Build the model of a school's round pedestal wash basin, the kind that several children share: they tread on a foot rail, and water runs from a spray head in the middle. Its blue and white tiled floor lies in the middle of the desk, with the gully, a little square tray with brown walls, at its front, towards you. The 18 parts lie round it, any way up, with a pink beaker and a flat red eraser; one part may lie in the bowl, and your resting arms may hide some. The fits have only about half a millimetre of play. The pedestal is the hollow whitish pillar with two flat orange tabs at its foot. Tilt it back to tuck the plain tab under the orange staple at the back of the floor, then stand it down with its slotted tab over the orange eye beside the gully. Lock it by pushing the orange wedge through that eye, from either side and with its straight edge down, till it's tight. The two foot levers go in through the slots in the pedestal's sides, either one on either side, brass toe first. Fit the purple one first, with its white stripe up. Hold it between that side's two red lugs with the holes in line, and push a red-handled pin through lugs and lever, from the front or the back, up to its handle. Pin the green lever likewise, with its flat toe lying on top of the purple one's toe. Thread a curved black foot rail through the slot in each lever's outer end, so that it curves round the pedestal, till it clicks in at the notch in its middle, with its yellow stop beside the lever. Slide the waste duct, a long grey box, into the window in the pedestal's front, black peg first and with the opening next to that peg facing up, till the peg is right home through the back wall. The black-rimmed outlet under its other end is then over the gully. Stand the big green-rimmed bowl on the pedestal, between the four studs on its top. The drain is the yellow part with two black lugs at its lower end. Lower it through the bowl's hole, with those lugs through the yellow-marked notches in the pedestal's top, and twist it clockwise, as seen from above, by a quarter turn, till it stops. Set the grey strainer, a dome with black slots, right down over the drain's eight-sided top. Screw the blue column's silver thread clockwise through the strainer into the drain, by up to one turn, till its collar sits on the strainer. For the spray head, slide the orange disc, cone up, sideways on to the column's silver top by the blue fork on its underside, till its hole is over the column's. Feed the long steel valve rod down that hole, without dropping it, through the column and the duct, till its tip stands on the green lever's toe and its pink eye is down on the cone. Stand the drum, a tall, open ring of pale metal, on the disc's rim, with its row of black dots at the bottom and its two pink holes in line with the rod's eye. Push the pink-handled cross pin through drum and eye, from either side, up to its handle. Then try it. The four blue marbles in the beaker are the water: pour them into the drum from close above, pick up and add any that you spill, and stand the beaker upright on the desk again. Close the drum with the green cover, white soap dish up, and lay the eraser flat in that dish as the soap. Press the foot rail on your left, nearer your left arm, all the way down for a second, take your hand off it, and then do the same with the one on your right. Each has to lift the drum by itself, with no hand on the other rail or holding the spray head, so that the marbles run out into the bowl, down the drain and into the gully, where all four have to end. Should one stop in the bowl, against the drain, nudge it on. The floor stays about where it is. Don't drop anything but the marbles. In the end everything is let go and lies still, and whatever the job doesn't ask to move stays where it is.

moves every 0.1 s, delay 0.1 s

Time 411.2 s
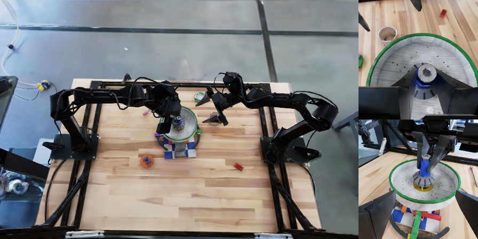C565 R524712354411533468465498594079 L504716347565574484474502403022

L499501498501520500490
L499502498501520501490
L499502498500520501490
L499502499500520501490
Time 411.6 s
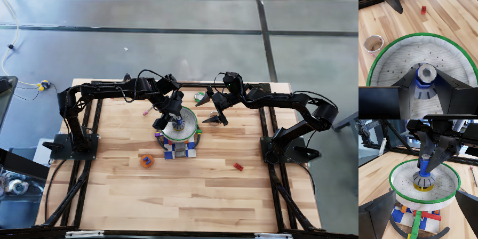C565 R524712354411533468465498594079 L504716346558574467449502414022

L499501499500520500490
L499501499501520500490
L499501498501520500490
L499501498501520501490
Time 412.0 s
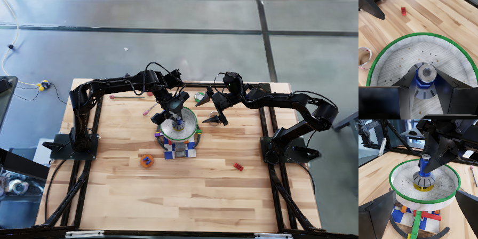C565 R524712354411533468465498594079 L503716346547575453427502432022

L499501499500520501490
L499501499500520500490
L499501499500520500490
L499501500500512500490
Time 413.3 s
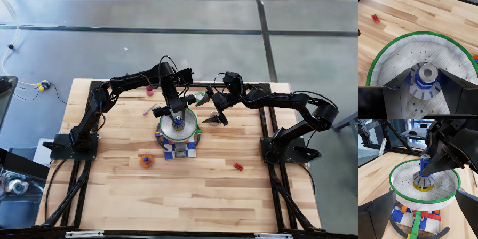C565 R524712354411533468465498594079 L502717345529575440409502458037

hold
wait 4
L501499500499496500500
L501501500499493500500
L501500501498486499500
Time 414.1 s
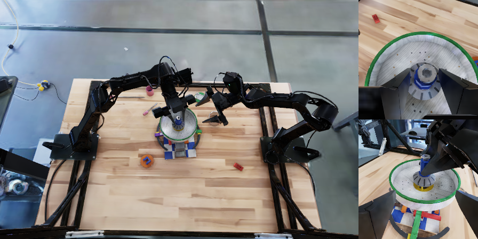C565 R524712354411533468465498594079 L503717345532574441411501454038

L501500501498482498500
L501500501498480498500
L501499501498481499500
L501500501498480499500
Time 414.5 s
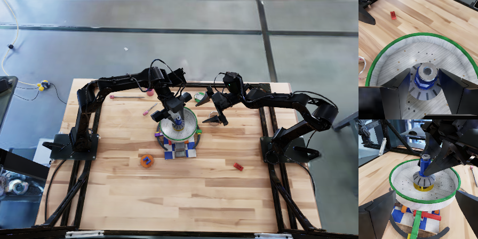C565 R524712354411533468465498594079 L503717346548572450426502433038

L501500501498480498500
L500501501498480498500
L500500502498480499500
L500500502499480499500
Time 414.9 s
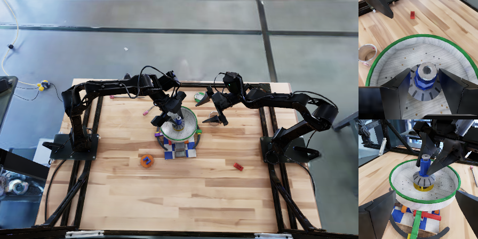C565 R524712354411533468465498594079 L504717346561570463447502415038

L501500502499480499500
L500501500499488500463
L500500500500496500463
L500500501501500500475
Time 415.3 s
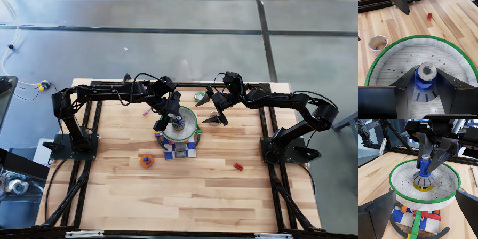C565 R524712354411533468465498594079 L504716346567569474463501407022

L500500500500500500479
L500500500500500500479
L500500500500500500479
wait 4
L500501500500504500490
L500500499500509499490
L501500499501511498490
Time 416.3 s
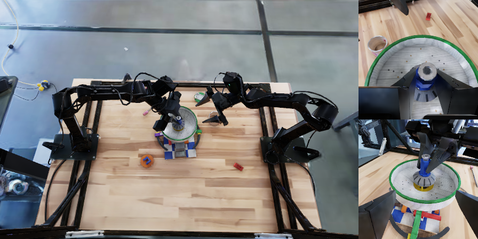C565 R524712354411533468465498594079 L504716346566569471459501409022

L501501499500511498490
L500501499500507499490
hold
hold
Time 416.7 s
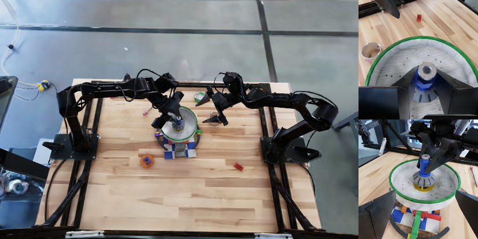C565 R524712354411533468465498594079 L504716346564568464450502414023

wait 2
L500500500500500500514
L500500500500500500508
L500501500500500500506
hold
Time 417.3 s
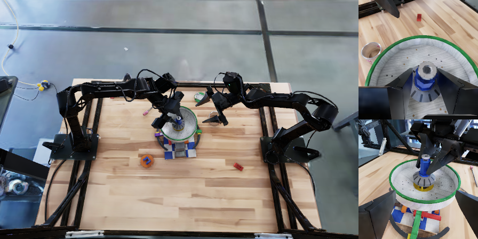C565 R524712354411533468465498594079 L504717346564568464449502414031

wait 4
L497496502
L494493503
L486486505500499501500
L480480505
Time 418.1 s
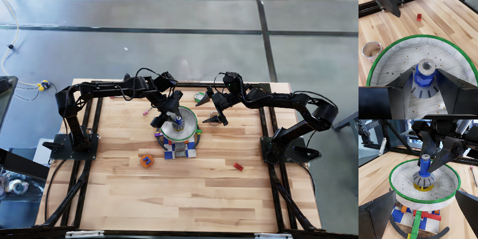C565 R524712354411533468465498594079 L501714347564568464450502413031

L477483496500496504500
L478489487500493506500
L477497478499490510500
L475500475499488511500
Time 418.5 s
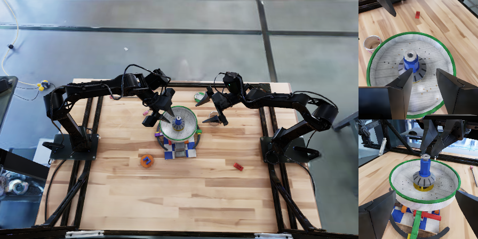C565 R524712354411533468465498594079 L492709344561573470457498410031

L484500483499492507500
L485504484500493507500
L480509479500492510500
L482508480500492509500
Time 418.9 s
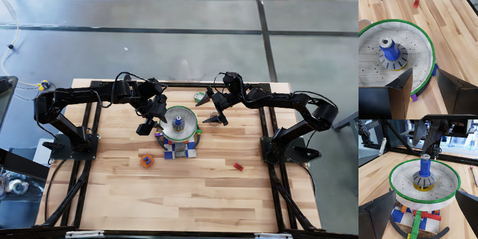C565 R524712354411533468465498594079 L485711335554580477468494405031

L483512482501492510500
L481515478502492512500
L483514481501493511500
L485517483502494510540
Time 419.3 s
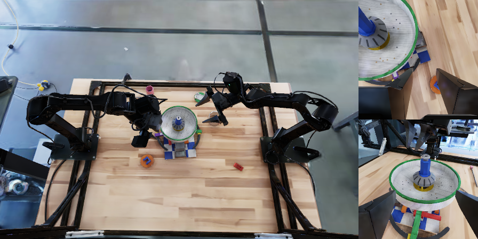C565 R524712354411533468465498594079 L478716328544588484480492402031

L485521481503494512540
L486519484503495511537
L487521486504495511517
L488526484505497512507
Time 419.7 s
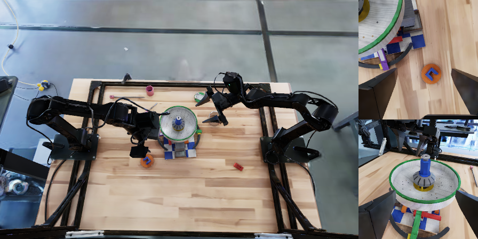C565 R524712354411533468465498594079 L472723321532594490487494401078

L491521488504497509500
L493519491503498508500
L493522490503499510500
L495516493502499507500
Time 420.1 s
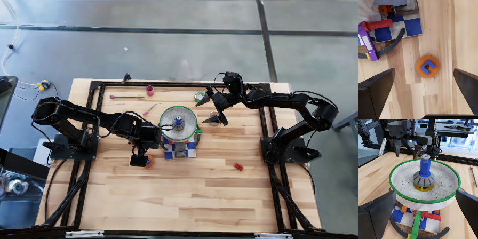C565 R524712354411533468465498594079 L468733316518598496490498401079

L496514495502499506500
L496515495502500506500
L497512496501500505500
L498510497501500504500
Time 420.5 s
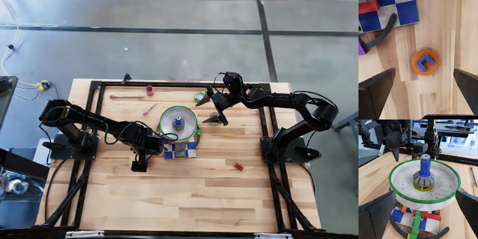C565 R524712354411533468465498594079 L467738314511599499490500400079

L498510497501500504500
L497509497501500503500
L499507498500500502500
L499507499501500503500
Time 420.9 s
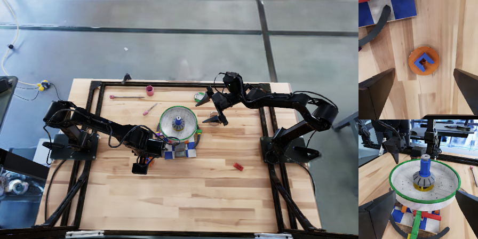C565 R524712354411533468465498594079 L466742313507600500491501400079

L499506498
L499504498
L499504499500500502500
L499505500
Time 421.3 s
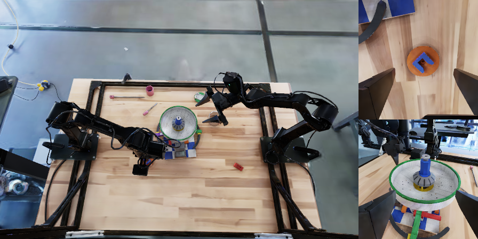C565 R524712354411533468465498594079 L465744313504600501490501400079

L498505499500500502500
L499504499
L499502500
hold
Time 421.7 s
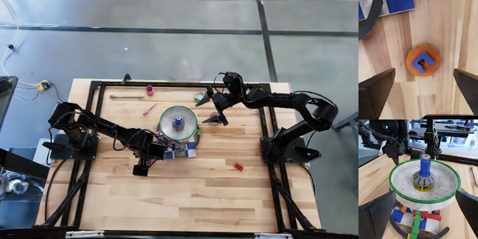C565 R524712354411533468465498594079 L465746312502600501490501400079

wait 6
L500503499
L500506500
L501509500
L500512500
L501513500
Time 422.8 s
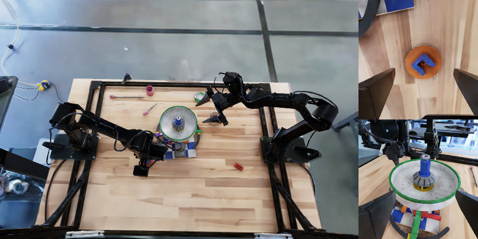C565 R524712354411533468465498594079 L465749312502600501490501400079

L501513500500499500500
L501511500
L500509500
L500506500
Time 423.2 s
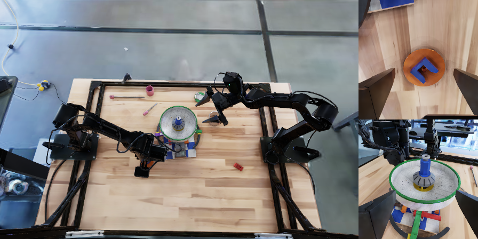C565 R524712354411533468465498594079 L465753312502600501491501400079

L500505500
L500505500
L500504500
L500504500
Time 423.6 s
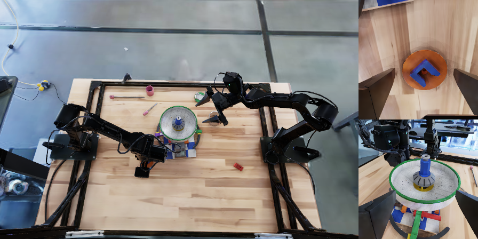C565 R524712354411533468465498594079 L465755312502600501491501400079

L501505500
L501504500
L500503500
L500505500
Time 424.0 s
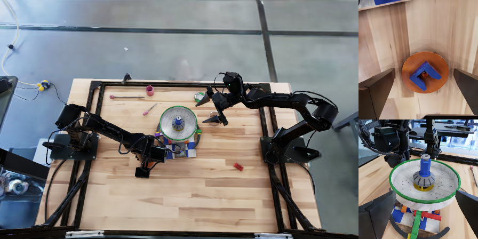C565 R524712354411533468465498594079 L465756312502600501491501400079

L500503500500500500460
L500501500500500500460
L501500500500500500460
L501500500500500500460
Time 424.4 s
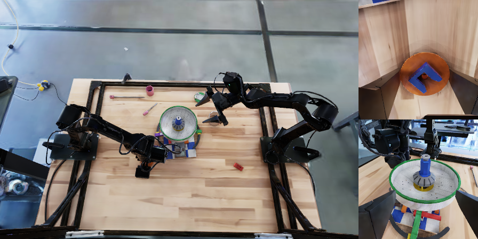C565 R524712354411533468465498594079 L465757312502600501491501400062

L501499500500500500460
L500500500500500500460
hold
hold
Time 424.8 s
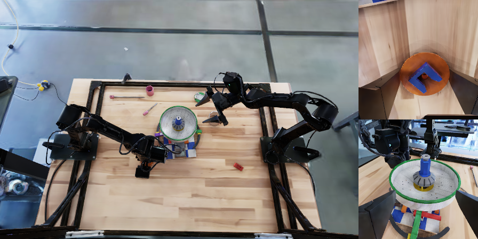C565 R524712354411533468465498594079 L465757312502600501491501400062

hold
hold
R499498496496502501500 L499495500
R498495493493503502500 L499490500
R497495491491503502500 L501486499501500499490
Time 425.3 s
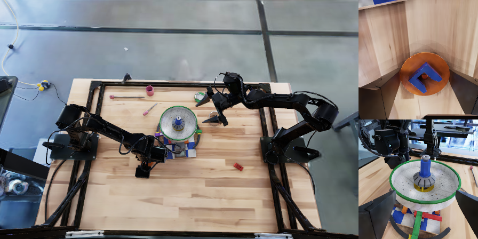C565 R524711353410530468468502595079 L465756312502600501491501400062

R497496491492503502500 L502486500
R497496490492503501500 L503485499500500498490
R497495491491503501500 L503484500500500497490
R498496492493503501500 L502487500
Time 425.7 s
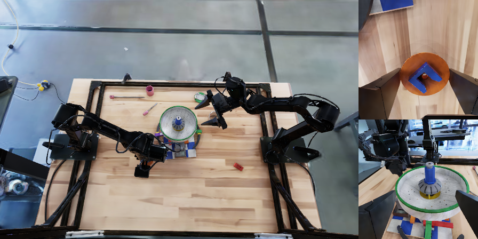C565 R522710349408525469471512595079 L466750312504600501491502400062

R498496491492503502500 L504488500502500495490
R497495488491503502500 L507487500503500492490
R497495487490503502500 L508487500504500491490
R498496488491503501500 L508489500503499492490
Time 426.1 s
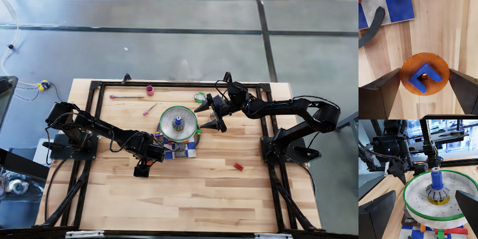C565 R521708345406518470474522594079 L468745312513599504492505400062

R497496489491503501500 L507489499504500492490
R496494488490504502500 L508488500504500491490
R496494487489504502500 L508487500504500490490
R497495488491503502500 L507488501503499491490
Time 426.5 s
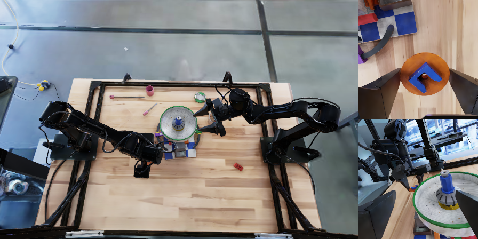C565 R519706340404512473478534592079 L471740312525596509493511401062

R497496488491503501500 L507489501504499491490
R497495488490504502500 L508488501504499491490
R496494487489504502500 L507488501504500491490
R497495489491503502500 L506489500503500492490
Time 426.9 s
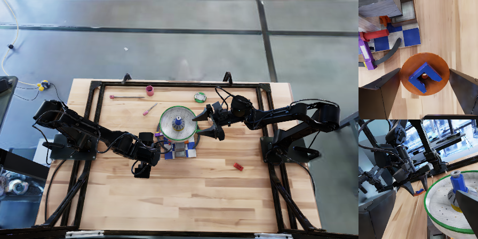C565 R518704335403506477481545587079 L474735312537592514495517402062

R497495490491503501500 L506489501504500491490
R497495489490504501500 L508487501505500490490
R496494487489504502500 L508486501505499490490
R497496490491503502500 L506489501503499492490
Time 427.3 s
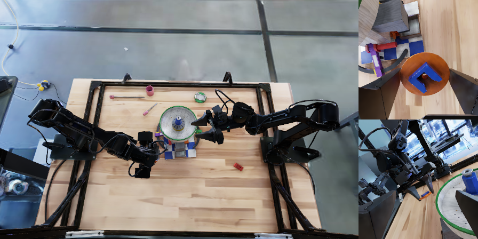C565 R516702330402500481484555582079 L477730312548585519498523403062

R497495490491503502500 L506489501503500492490
R497495489490504502500 L507488501504500491490
R497494488489504502500 L508486501505499489490
R498496491491503501500 L505489500504500492490
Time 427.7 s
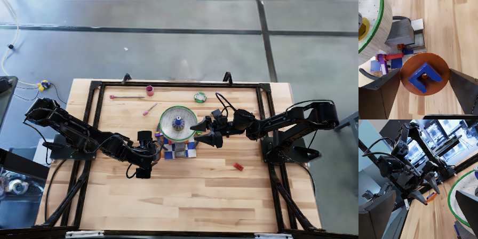C565 R515700326401495486486565575079 L480725312559578523502527404062

R497496491491503501500 L506489500503500492490
R496496490490504502500 L507488500503500491490
R496494489489504502500 L508486501504499489490
R497494491491503502500 L506488501504500492490
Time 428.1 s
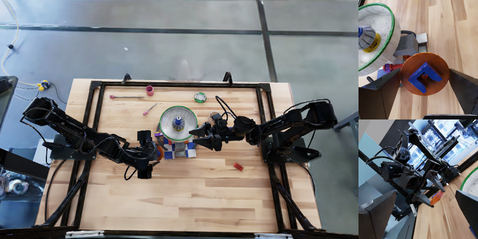C565 R513698321401490491487574566079 L483721312568569526506531405062

R497496491492503501500 L506489501504500492490
R497495490491503502500 L508487500504500491490
R497494489490504502500 L508487500504499490490
R498496492491503501500 L507488500503500492490
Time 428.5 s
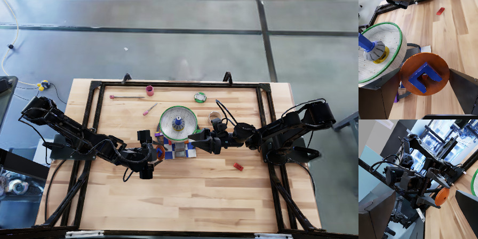C565 R512696317401487497488581557079 L486716312575559530510535407062

R498497492493502501500 L506489500503500492490
R497496493494502502500 L507487499503500491490
R498496492493503501500 L508487499504499490490
R498496493494503501500 L507488499504499491490
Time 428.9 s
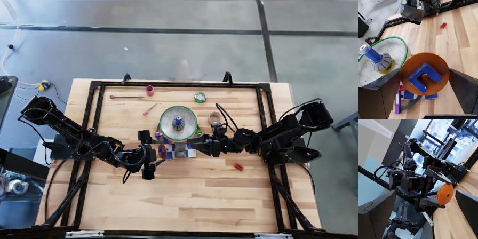C565 R511694314401485502488586550079 L489711312582547532515537408062

R498497494495502501500 L507488499504500492490
R498499494496501501500 L507488499504500491490
R498498496495502501500 L508487499503500491490
R499498495495502501500 L507488499503500491490
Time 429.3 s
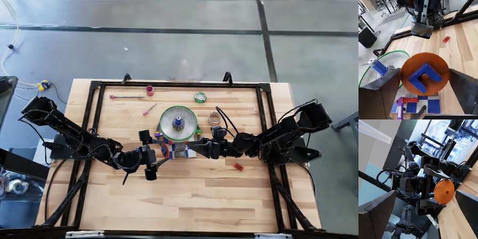C565 R510693312402484506488589545079 L492706311587535534519539410062

R499498496496501500500 L508487499503500491490
R499498496497501500500 L508489500504499491490
R499498497497501501500 L507488499504500492490
R499498497 L506490500503500493490
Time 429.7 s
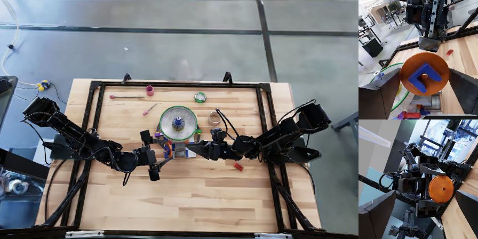C565 R510693310402483508488590541079 L495701311591523535525540412062

R499499498 L504493499502500495490
L504494499502500495490
L504493500503499495490
L504492500503500494490
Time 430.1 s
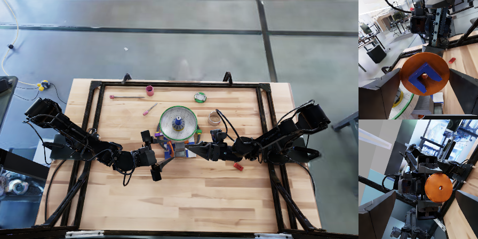C565 R510692310402482508487591540079 L497698310592515536528540413062

L503493501502500495490
L503495500502500496490
L503495500502499496490
L503495500502500496490
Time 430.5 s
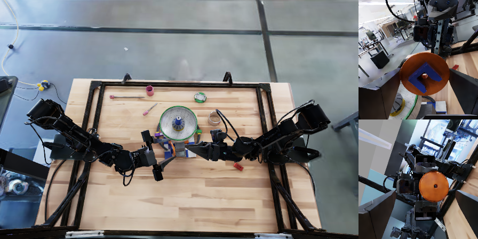C565 R510692310402483509487591540079 L498695310593507536531540414062

L502496500
L501497500501500498490
L501496501501500497490
L502495501502500496490
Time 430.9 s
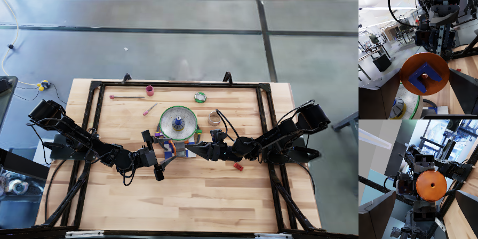C565 R510692310402483509487591540079 L498693310593503537533540414062

L502496501502500497490
L502496500502500497490
L501496500501499497490
L501496501502499497490
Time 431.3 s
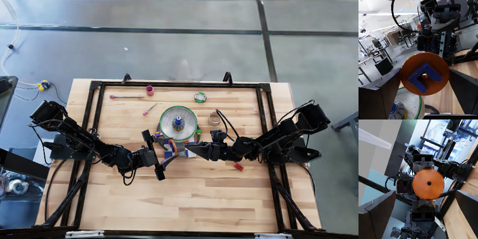C565 R510692310402483509487591540079 L499692310593498537535540415062

L501495501502500496490
L502495501502500496490
L502496501501500497490
L501498499
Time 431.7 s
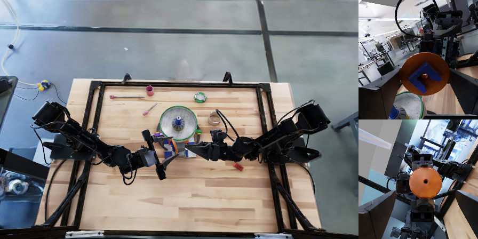C565 R510692310402483509487591540079 L500690311593493537537541416062

hold
hold
hold
R496500500
R493499500
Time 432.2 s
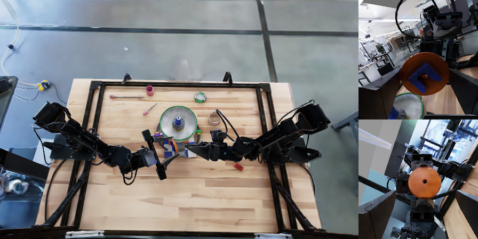C565 R509692309402483509487591540079 L500690311593492537537541416062

R491499499
R490499500500500499500
R490499500
R494499500
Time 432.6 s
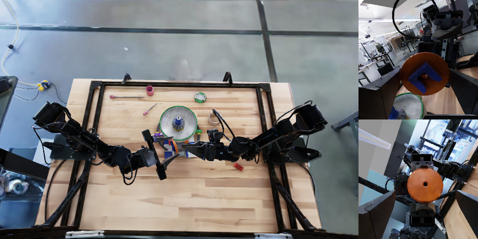C565 R505692310402483509488591540079 L500690311593492537537541416062

R494499500
R493499501
R492500501
R495499499
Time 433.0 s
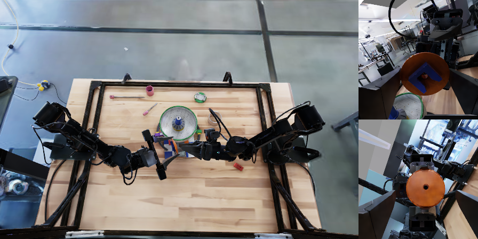C565 R503691310402483509488591540079 L500690311593492537537541416062

R495500499
R495499500
R495500500
R495500501
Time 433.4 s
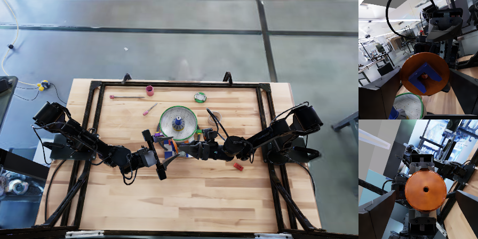C565 R501691310402483509488591540079 L500690311593492537537541416062

R495500500
R495499500
R496499500
R497500500
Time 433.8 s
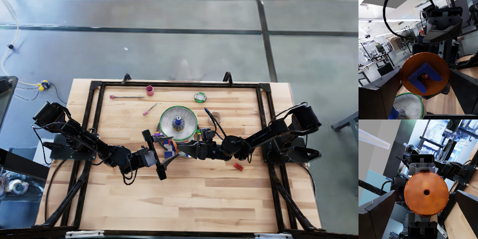C565 R499691311402483509488591540079 L500690311593492537537541416062

R496501500
R496500499
R496500499
R496500500
